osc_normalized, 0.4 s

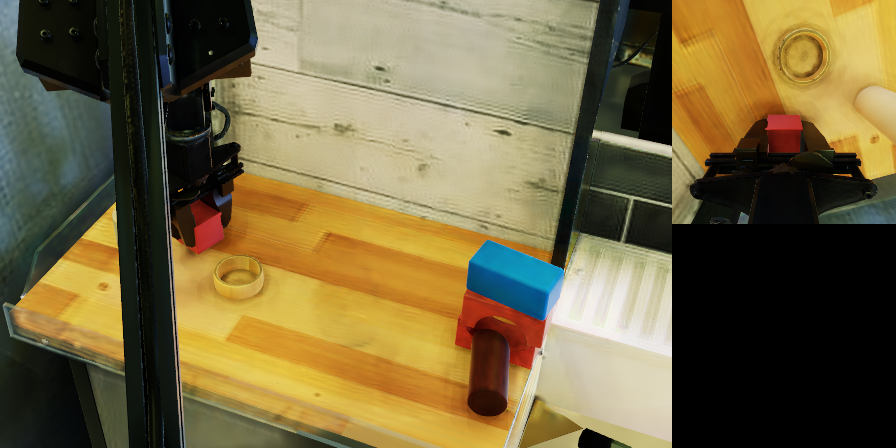R 373 237 21, 0 0 -100, -96 29 0, 29. Camera -144 -138 534, 70 33 -64, 43 -90 0

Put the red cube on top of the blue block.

[-0.008, -0.109, 0.106, -0.001, 0.002, -0.185, 1.00]
